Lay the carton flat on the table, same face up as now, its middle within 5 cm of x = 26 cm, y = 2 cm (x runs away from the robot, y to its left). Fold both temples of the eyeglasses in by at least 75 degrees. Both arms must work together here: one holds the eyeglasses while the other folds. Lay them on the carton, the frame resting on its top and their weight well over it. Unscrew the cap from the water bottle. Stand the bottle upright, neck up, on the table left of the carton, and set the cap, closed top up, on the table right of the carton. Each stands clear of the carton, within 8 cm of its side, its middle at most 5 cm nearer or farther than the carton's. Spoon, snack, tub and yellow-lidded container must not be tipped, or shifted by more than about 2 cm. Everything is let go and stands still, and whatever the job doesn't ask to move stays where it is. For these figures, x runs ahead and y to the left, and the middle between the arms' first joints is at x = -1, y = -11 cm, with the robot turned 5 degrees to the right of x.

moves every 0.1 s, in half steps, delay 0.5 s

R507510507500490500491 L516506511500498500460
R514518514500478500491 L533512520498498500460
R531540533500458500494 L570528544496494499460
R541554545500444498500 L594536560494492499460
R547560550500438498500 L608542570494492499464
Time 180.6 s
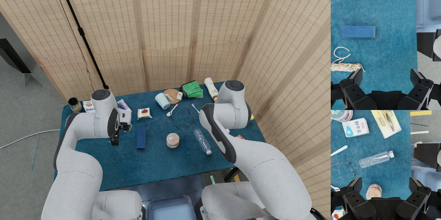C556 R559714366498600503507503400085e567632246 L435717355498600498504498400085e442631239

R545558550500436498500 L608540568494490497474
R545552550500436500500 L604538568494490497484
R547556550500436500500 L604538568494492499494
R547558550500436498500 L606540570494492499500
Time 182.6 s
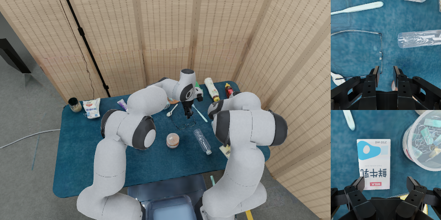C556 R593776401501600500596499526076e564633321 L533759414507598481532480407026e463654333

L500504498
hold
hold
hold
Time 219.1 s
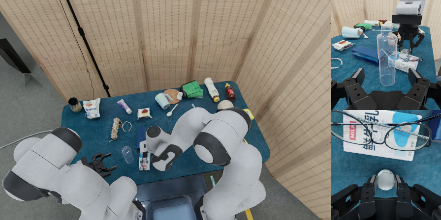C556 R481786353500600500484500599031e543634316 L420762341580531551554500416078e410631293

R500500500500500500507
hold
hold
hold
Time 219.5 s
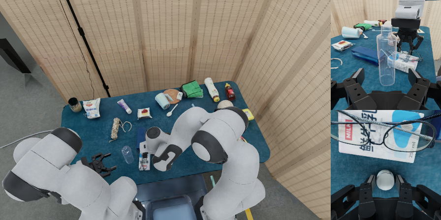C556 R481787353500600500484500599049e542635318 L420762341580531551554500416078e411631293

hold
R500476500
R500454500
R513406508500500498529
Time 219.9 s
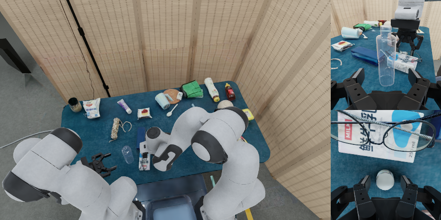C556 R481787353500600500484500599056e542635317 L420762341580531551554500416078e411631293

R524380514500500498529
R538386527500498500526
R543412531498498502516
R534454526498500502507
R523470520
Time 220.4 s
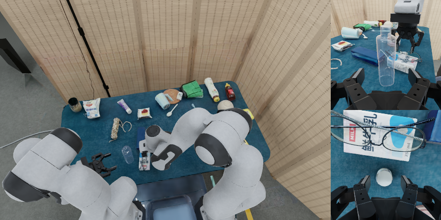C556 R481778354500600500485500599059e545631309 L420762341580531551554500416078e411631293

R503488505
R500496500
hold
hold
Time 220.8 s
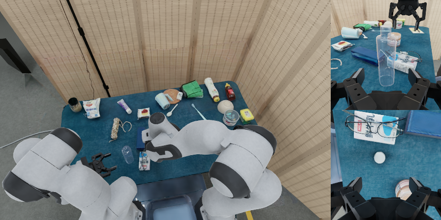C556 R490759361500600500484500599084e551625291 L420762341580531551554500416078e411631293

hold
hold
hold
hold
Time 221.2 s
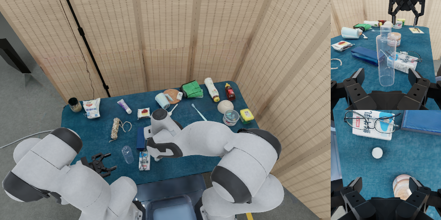C556 R490757361500600500484500599084e552625289 L420762341580531551554500416078e411631293

hold
hold
hold
hold
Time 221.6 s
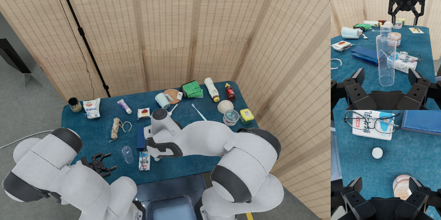C556 R490757361500600500484500599084e552625289 L420762341580531551554500416078e411631293

hold
hold
hold
hold
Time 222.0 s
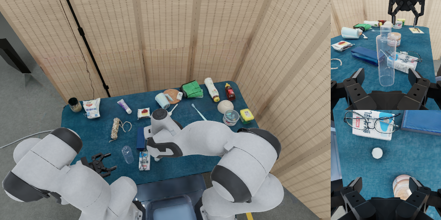C556 R490757361500600500484500599084e552625289 L420762341580531551554500416078e411631293

done
